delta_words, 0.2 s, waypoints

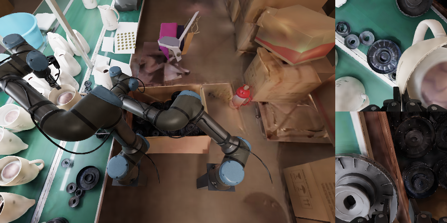R -342 1037 618, -3 99 -16, 98 0 -20, 28. L -651 753 565, 3 100 -4, 61 -5 -79, 5. Camera 1088, -1 88 47, 100 1 0

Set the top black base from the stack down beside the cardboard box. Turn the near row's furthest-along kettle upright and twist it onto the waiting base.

R right 34 up 32 away 14 tipaway 9 ccw 5 tipleft 5 close 1 L right 55 down 3 away 20 ccw 6 close 4
